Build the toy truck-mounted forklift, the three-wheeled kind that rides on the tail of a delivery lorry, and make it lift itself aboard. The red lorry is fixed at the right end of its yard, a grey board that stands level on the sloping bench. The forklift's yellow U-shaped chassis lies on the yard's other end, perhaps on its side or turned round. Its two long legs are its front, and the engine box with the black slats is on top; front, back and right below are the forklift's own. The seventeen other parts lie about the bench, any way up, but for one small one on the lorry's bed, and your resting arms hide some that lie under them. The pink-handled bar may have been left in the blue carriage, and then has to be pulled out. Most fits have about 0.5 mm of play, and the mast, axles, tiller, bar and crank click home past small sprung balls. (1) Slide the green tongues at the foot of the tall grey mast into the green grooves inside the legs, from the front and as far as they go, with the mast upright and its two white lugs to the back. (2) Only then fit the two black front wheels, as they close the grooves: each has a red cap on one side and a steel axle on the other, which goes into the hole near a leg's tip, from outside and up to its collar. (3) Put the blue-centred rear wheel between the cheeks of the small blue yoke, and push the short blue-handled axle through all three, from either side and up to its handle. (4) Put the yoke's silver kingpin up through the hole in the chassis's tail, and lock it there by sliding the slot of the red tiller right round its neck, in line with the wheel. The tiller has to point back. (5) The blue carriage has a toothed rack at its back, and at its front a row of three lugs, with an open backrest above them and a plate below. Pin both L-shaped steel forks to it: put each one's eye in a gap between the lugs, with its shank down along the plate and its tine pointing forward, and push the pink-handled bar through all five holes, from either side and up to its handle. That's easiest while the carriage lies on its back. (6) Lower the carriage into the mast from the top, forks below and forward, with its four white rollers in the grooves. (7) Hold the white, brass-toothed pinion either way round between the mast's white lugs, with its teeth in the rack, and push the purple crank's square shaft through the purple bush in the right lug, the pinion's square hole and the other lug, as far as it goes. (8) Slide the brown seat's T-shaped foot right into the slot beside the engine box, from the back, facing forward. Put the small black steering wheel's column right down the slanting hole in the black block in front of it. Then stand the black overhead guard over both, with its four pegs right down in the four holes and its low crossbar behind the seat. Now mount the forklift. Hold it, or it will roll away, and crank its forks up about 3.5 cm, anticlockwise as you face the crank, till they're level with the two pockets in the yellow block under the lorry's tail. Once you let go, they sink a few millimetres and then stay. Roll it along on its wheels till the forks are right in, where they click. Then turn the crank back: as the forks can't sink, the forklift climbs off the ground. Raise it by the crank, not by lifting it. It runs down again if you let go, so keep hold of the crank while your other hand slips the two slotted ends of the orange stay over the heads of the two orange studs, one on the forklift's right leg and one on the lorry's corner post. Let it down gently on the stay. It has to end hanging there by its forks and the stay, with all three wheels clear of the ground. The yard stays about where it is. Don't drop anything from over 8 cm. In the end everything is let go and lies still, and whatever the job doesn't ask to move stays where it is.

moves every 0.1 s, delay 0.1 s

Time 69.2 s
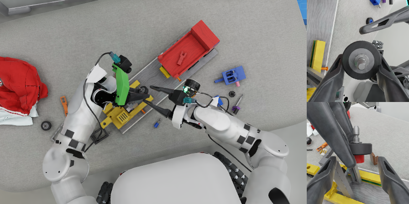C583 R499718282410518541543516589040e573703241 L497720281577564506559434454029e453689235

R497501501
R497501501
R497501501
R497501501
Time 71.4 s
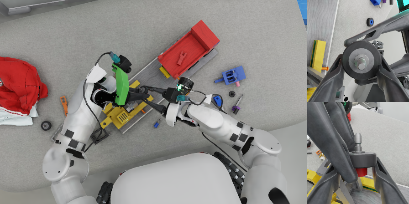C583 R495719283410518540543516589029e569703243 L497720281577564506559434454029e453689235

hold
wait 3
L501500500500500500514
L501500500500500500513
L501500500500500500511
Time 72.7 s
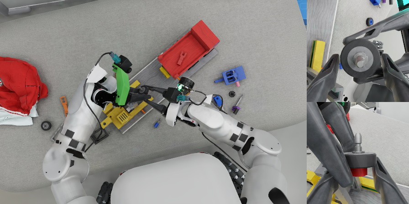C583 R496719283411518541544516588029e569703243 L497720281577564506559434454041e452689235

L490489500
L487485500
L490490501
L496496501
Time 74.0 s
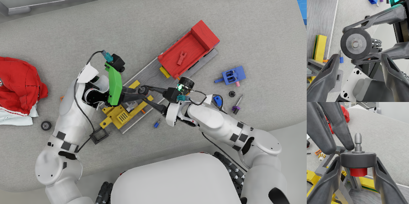C583 R495719283411518541544516588029e569703243 L493715281576564506559434454041e449687234

L494504492506504508500e492502493
L491506488508505511500e489504489
L488507486510506514500e487504487
L486506484512507516500e486504485
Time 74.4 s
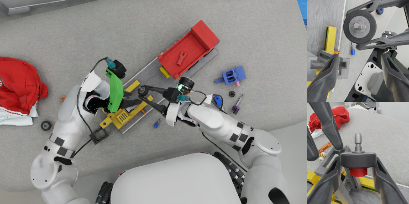C583 R495719283411518541544516589029e569703243 L490717277567573508564448444041e446688231

L485503484513506516500e485503483
L485501485514505516500e486502483
L486499487515505515500e487501484
L488497488514505513500e488500485
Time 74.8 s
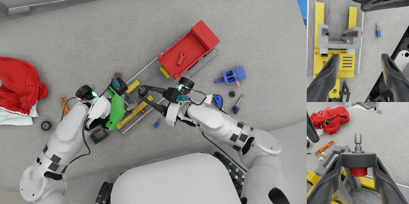C583 R495719283411518541544516589029e569703243 L483717271547585522568481429041e439689224

L491496490512504511500e491499487
L493496492510502508500e493500490
L496498495506501505500e496500493
L499500497e499500498
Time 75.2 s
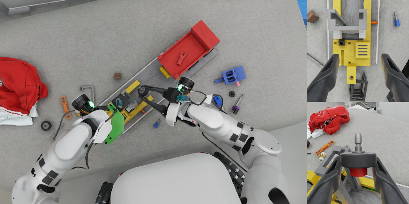C583 R495719283411518541544516589029e569703243 L480715268537587534566501425041e436688219

hold
hold
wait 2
L499513503e503505498
L499542506500499499500e508516495
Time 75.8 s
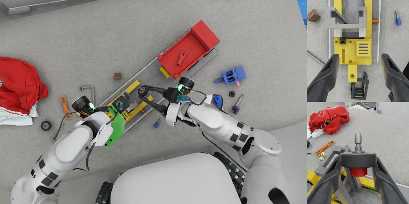C583 R495719283411518541544516589029e569703243 L480716268536587534566502425041e436689219

L501564500e513524491
L502555492498501500500e512520491
L503525493e506509496
L502505498
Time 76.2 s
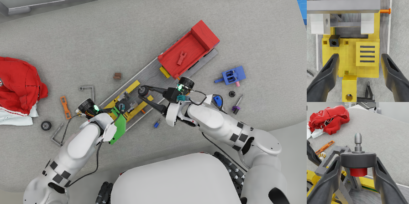C583 R495719283411518541544516589029e569703243 L480736268536587534566501425041e440696216

hold
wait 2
L507500506e506502507
L520501515e516504517
L523500517e519504520
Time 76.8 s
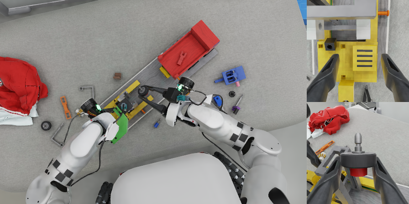C583 R495719283411518541544516589029e569703243 L482737269537587533566501425041e442697217

L513499509e510501511
L503499503
hold
hold
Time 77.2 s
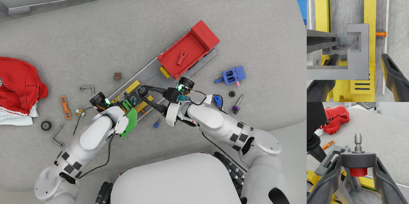C583 R495719283411518541544516589029e569703243 L487737272537587533566501425041e446697221

hold
R501503500497501498490e501499500
R504509498490503493490e503498501
R507514495482505489490e505497501
R509516490478504487490e506497501
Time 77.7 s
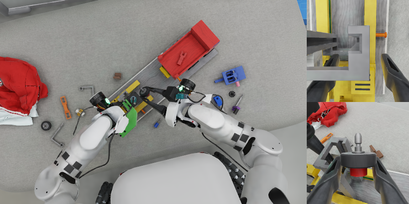C583 R497722283414529541548523585029e570703243 L487737272537587533566501425041e446697222

R508514486479502487490e506497501
R506509488485501492490e504498501
R502502495494500497490e502499500
hold
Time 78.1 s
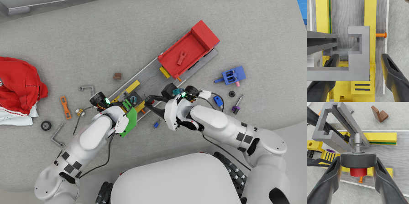C583 R500728278421552533555536575029e572702243 L487737272537587533566501425041e446697222

hold
hold
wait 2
R500505499498501499490e499501499
R503521498491501496490e495503499
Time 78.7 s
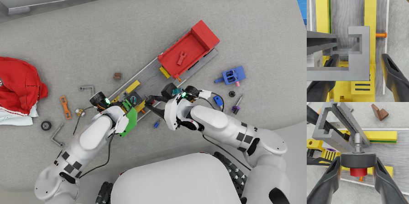C583 R500728278421552533555536575029e572702243 L487737272537587533566501425041e446697222

R506539495483501491490e491504499
R508546491479501489490e489505499
R509544488479502490490e488504499
R509536488482502491490e490504499
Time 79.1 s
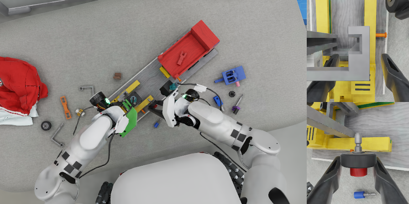C583 R503743275430568519562546563029e568704243 L487737272537587533566501425041e446697222

R506522491489500494490e493502499
R502508497496500498490e497501500
hold
hold
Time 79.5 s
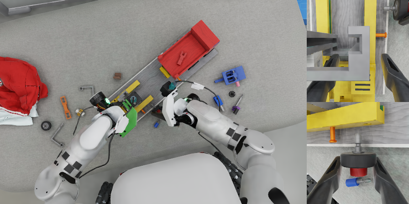C583 R505751272435575510566550556029e566705242 L487737272537587533566501425041e446697222

hold
hold
L500501501500500500485
L501502501500500500485
L502503501500500500492
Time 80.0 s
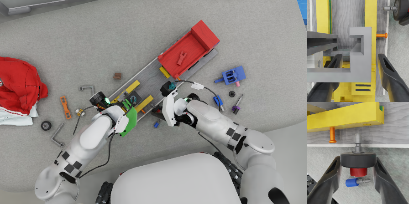C583 R505751273435575510566550556029e566705242 L487737273537587533566501425031e446697222

L501503502
hold
L500502501
L501502501
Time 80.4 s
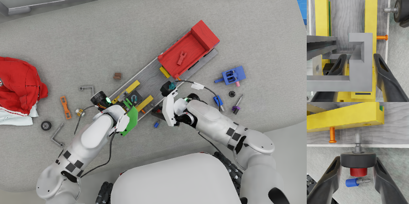C583 R505751273435575510566550556029e566705242 L487738273537587533566501425027e447698222

L501503501
L501503501
L501503501
L501503501
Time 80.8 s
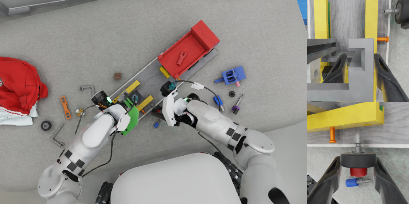C583 R505751273435575510566550556029e566705242 L488739273537587533566501425027e447698222

L501503501
L501503501
L501503501
L501503501
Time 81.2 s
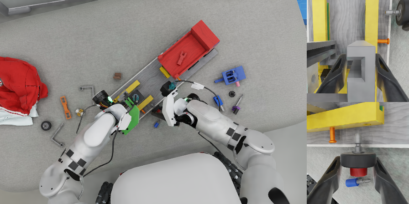C583 R505751273435575510566550556029e566705242 L488740274537587533566501425027e448698223

L501502501
L501502501
L501502501
L501502501
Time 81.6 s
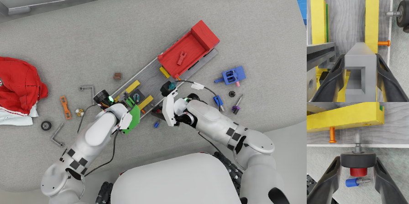C583 R505751273435575510566550556029e566705242 L489741274537587533566501425027e449699223

L501503501
L501503501
hold
L501502500
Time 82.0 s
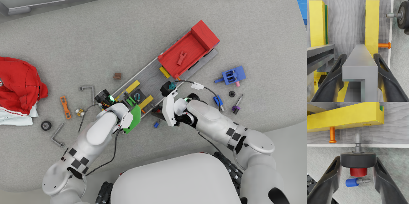C583 R505751273435575510566550556029e566705242 L489742275537587533566501425027e450699223

L501503501
L500502501
L500501500
hold
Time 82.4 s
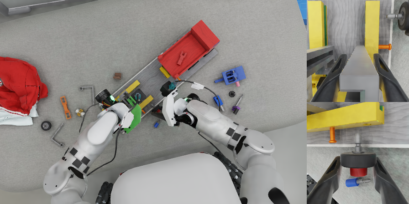C583 R505751273435575510566550556029e566705242 L490743275537587533566501425027e450699224

hold
hold
L500501500499500500474
L500501500499500499474
L500500500500500500488
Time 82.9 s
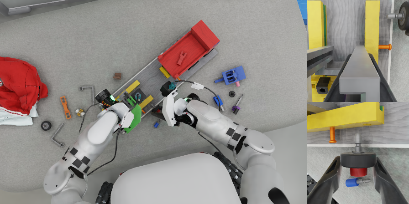C583 R505751273435575510566550556029e566705242 L490743275537587533566500425011e450699224

L500500500500500500491
L500500500500500500491
L499500500500500500491
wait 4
L500495499
L500489498501502500491
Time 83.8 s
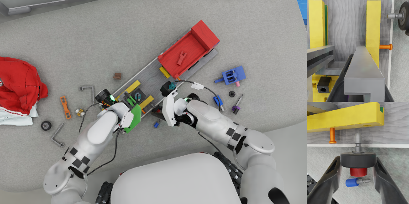C583 R505751273435575510566550556029e566705242 L490742275537587533566500425010e450699224

L500492499
L500497501
hold
hold
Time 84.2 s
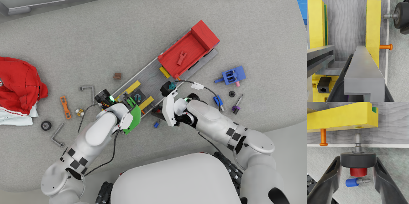C583 R505751273435575510566550556029e566705242 L490740274538586533565501424010e449698223

R499501501501501500490
R499501502502501500490
R499501503
R498501503
R497500503
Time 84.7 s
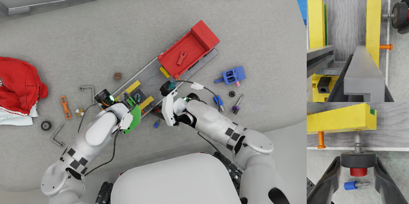C583 R504752273435575512567549556029e565705242 L490740274538586533565501424010e449698223

R498500503
R498499503
R497499504
R497499504
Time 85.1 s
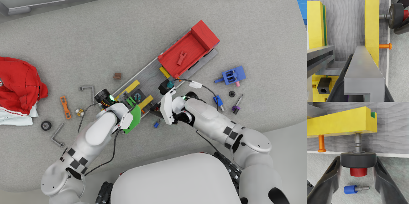C583 R504752274435575512567549556029e564705243 L489740275537587533565501424010e449698224

R498499503
R498499503 L502500498
R497498504 L502500498
R497498504 L503500498
